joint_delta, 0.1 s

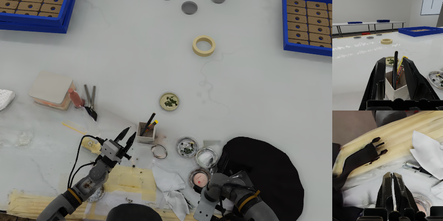R joints -41 -77 58 -15 -6 -37 76, 144 -176 49, -29 11 -95, 37 93 -1, 3. L joints -17 53 -38 -10 -45 -16 8, 347 96 145, 88 -46 7, -47 -89 -1, 23. Camera 39 -40 1030, 42 2 -91, 11 -99 2

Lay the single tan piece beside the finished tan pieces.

R482529506488523544524498 L530558522438463516514501
